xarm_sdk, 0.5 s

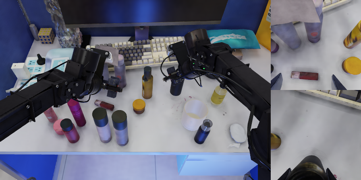R 523 -127 112, 45 24 -86, 45 -89 -1, 43. L 448 124 159, 66 -19 -72, -28 -96 0, 62. Camera 5 -2 710, 60 3 -80, 4 -100 -1
right.set_servo_cartesian([523.2, -126.9, 112.0, -179.4, -30.7, 26.6])
right.set_gripper_position(416)
left.set_servo_cartesian([448.4, 123.9, 158.6, 179.7, -43.7, -15.9])
left.set_gripper_position(599)

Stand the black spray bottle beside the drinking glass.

right.set_servo_cartesian([479.4, -156.6, 94.5, -180.2, -31.4, 16.8])
right.set_gripper_position(0)
left.set_servo_cartesian([449.4, 183.8, 160.3, 179.9, -42.8, -14.6])
left.set_gripper_position(604)
